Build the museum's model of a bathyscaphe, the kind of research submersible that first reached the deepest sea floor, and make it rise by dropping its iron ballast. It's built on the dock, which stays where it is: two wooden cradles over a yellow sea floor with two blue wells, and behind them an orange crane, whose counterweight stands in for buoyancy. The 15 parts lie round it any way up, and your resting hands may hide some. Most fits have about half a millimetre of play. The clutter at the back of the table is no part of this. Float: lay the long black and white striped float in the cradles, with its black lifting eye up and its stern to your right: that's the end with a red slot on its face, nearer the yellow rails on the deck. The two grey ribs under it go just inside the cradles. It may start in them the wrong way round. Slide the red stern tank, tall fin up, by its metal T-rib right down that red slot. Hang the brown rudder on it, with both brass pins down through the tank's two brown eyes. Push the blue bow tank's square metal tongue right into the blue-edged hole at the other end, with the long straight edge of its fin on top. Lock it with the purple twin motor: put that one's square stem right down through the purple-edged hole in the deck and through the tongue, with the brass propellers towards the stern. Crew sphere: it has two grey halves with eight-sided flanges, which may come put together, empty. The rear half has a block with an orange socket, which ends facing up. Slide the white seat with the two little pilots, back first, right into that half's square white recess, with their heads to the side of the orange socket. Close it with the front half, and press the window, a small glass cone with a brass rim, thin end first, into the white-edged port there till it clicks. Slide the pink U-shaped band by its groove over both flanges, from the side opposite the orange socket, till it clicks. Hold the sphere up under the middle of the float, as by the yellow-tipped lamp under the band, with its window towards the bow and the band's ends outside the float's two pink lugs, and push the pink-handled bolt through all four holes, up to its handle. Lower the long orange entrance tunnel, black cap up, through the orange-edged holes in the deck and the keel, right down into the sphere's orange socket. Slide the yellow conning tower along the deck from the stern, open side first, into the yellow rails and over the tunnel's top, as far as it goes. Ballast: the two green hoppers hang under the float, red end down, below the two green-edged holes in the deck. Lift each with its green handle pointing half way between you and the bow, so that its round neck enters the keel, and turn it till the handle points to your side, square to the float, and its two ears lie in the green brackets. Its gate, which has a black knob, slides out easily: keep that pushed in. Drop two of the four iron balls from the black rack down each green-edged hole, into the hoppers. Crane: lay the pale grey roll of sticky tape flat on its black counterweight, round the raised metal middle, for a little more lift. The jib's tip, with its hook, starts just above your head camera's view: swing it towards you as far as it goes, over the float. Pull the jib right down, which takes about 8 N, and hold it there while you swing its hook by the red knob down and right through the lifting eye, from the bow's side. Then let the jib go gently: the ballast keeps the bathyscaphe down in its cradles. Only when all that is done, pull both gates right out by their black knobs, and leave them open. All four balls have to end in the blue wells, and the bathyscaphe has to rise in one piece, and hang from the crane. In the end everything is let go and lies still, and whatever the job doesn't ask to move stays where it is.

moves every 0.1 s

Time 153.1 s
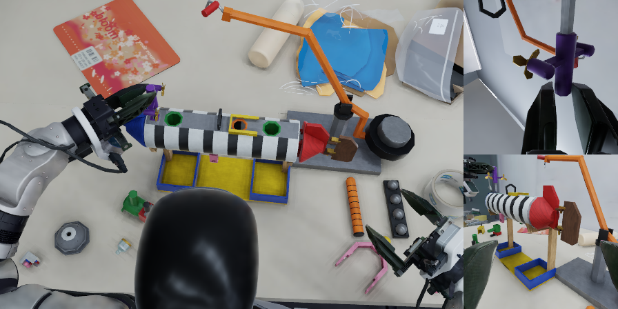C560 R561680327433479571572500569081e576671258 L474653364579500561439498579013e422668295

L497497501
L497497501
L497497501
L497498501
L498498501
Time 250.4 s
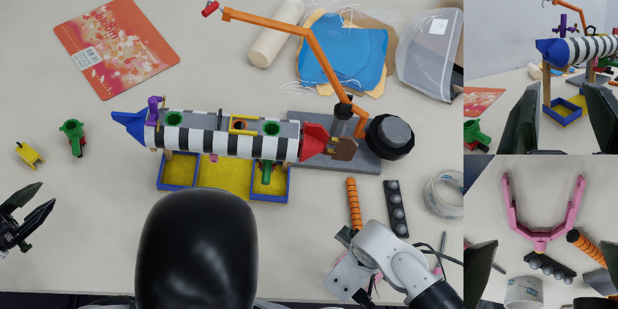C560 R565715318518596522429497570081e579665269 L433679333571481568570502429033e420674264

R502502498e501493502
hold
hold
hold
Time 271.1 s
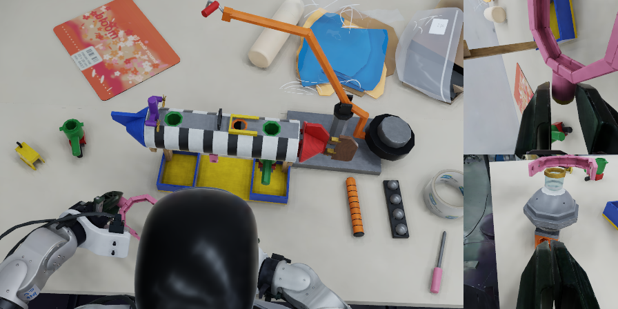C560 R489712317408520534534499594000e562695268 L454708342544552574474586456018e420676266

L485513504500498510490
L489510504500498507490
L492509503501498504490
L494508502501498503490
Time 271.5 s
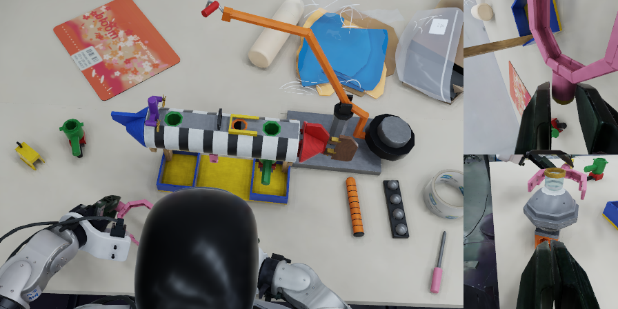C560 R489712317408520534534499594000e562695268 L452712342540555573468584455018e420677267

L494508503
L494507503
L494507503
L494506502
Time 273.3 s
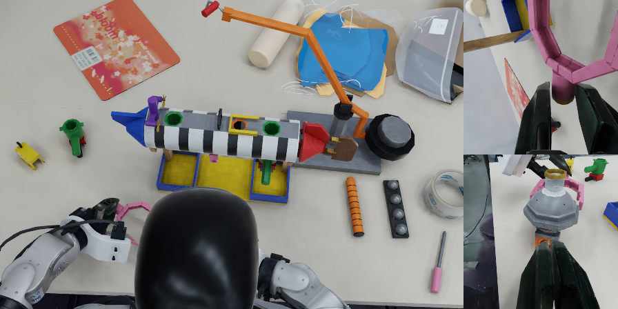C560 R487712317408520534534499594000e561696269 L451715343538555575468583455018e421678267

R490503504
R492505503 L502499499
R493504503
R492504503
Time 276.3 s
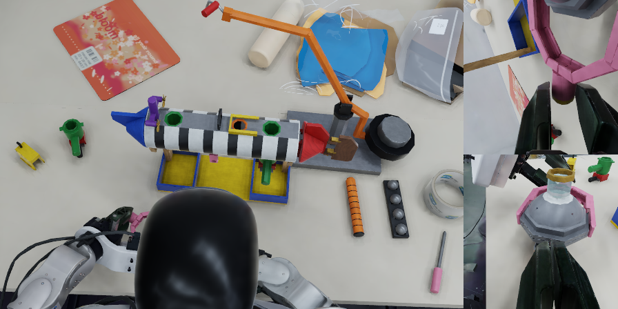C560 R481714320408521534534499594000e557699273 L458715338538554575468584456018e422680263

L504502497
L504502497
L505502497
L505502496
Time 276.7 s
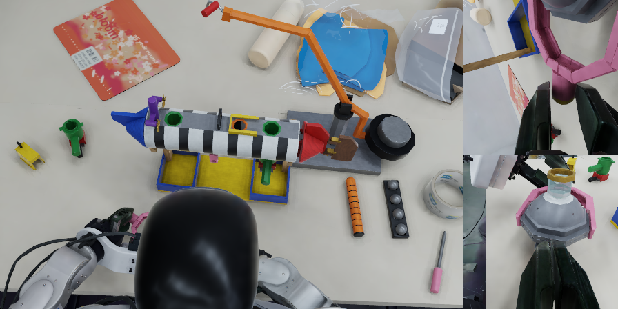C560 R481714320408521534534499594000e557699273 L458715338537554576468584456018e423681263

L506503496
L506503496
L507503495
L507502495
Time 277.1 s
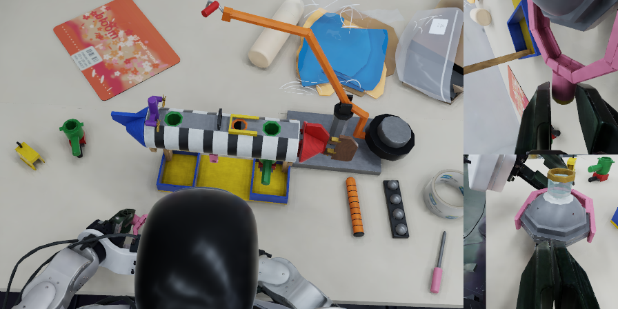C560 R481714320408521534534499594000e556699273 L459715338537554576468584456018e423681262

L507502496
L508502495
L509502494
L510501494499503499490
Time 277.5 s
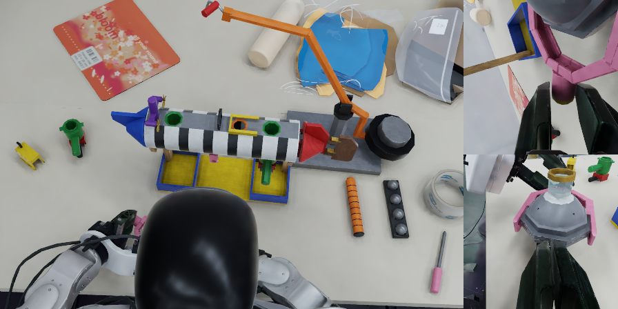C560 R481714320408521534534499594000e556699273 L460715337537554576468584456018e423682262

L509501494
L508501495
L508501494
L508500495
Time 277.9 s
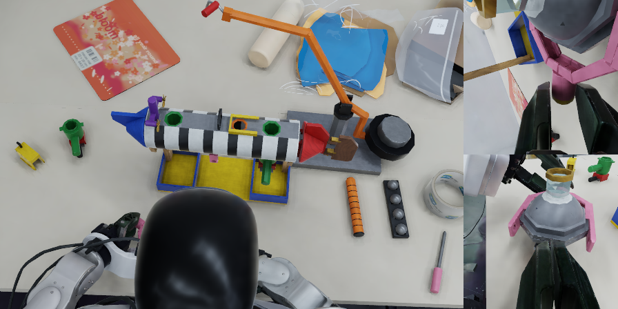C560 R481714320408521534534499594000e556699273 L461715336537554576468584456018e424682261

L508500495
L508501495
L508501495
L508500495e505507496
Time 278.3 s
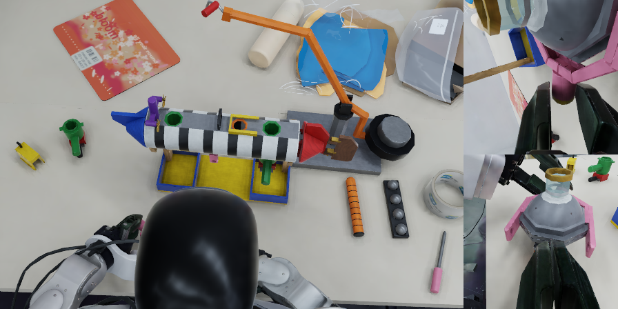C560 R481714320408521534534499594000e556699273 L463715335537554576468584456018e424682261

L508500496e505507496
L507500496
L506500497
L506500497
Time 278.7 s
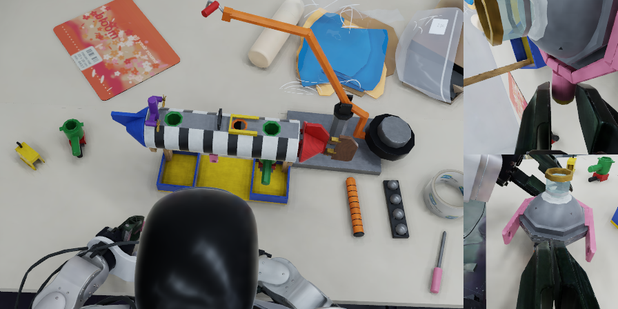C560 R481714320408521534534499594000e556699273 L463715334537554576468584456018e425684260

L507500496
L507500496
L507500496
L507501497
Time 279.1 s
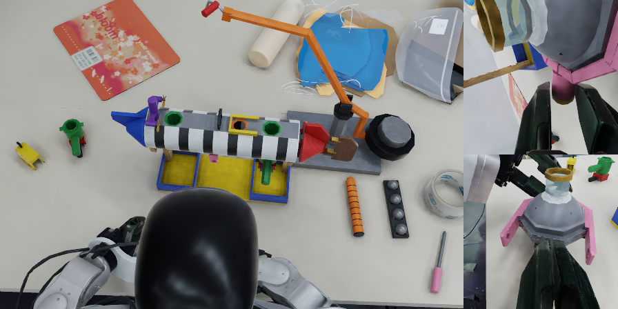C560 R481714320408521534534499594000e556699273 L464715334537554576468584456018e426684259

L507501496
L507501496
L506500497
L506500497e504505498
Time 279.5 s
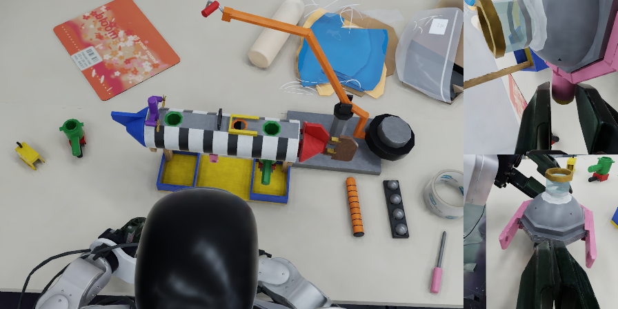C560 R481714320408521534534499594000e556699273 L464715334537554576468584456018e426685259

L506500497e503504498
L506500497
L506500498
L506500498
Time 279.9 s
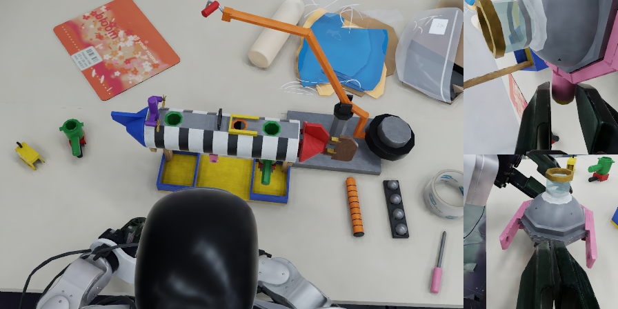C560 R481714320408521534534499594000e557699273 L464715334536554576468584456018e427685259

L505500498
L505500497
L505501497
L503500498
L502500499500501500490
L501500500
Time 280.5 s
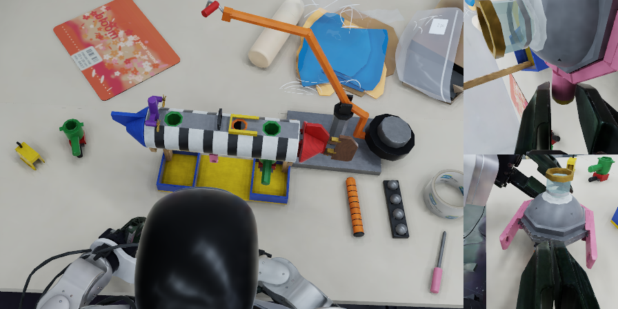C560 R481714320408521534534499594000e557699273 L464715334536554576467584456018e427685259

L499500500500500500490
hold
hold
hold
hold
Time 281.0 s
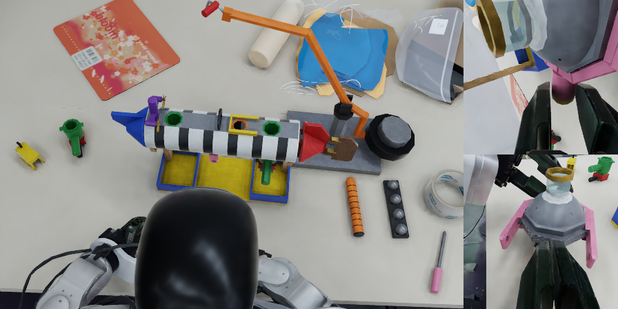C560 R481714320408521534534499594000e557699273 L464715334537554576467584457018e427685259

R514496496
R528493491
R527491492 L498501501
R528485497502503504500 L497501502
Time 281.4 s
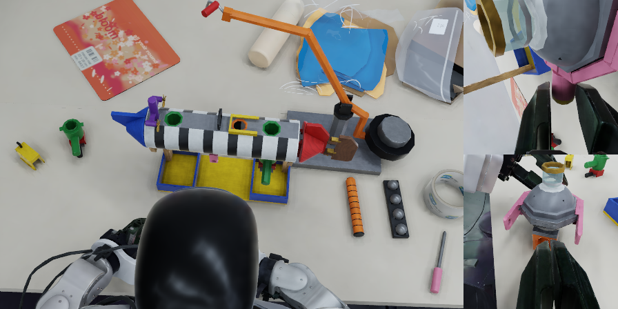C560 R489713317409521535535499594000e562695268 L465715333538554575467584457018e427685259

R532483501503505505500 L497501502
R538482503504506505500 L498500502
R538479506505506506500 L498500501
R539478507505506507500
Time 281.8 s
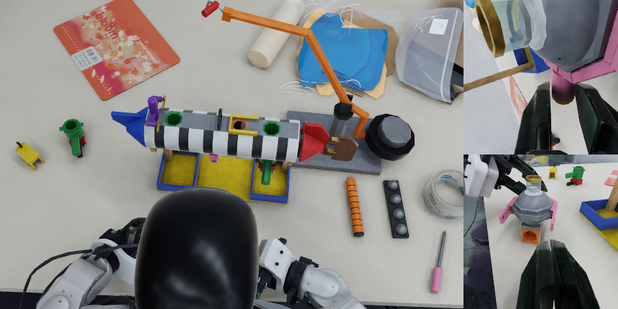C560 R501707318410514542542498591000e567689261 L465715333537554576467584456018e427685259

R540480508504507506500
R540480508504507506500
R541481508504508506500
R542481508504508505500
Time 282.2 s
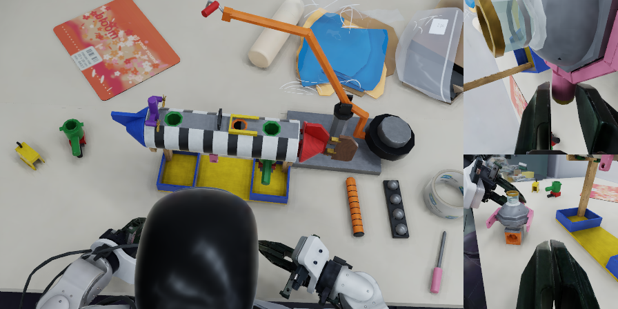C560 R514701319413506550550498587000e569684257 L465715333537554576467584456018e427685259

R542481508504508505500
R542481508505507505500
R543481508504508505500
R544481507504508505500
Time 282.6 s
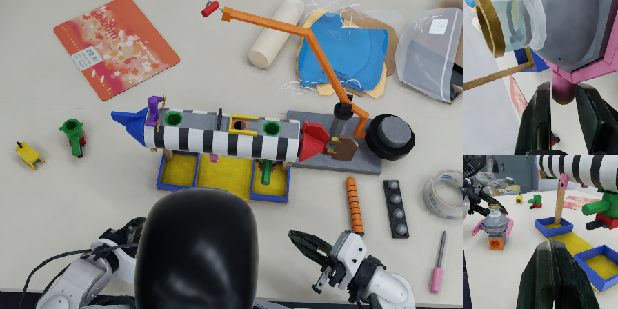C560 R527694322418497557557497582000e570680254 L465715334537554576467584456018e427685259

R544481507504508505500
R543481508504508505500
R544482507504508504500
R544481507504508504500
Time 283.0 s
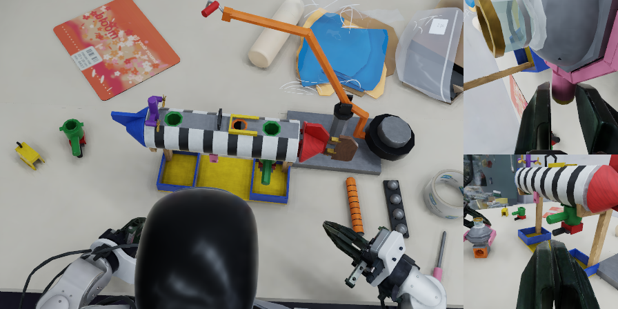C560 R539689323422489562562498578000e571678254 L465715334537554576467584456018e427685259

R542482506503508504500
R531487504502506503500
R527489504502505502500
R524490504501505501500
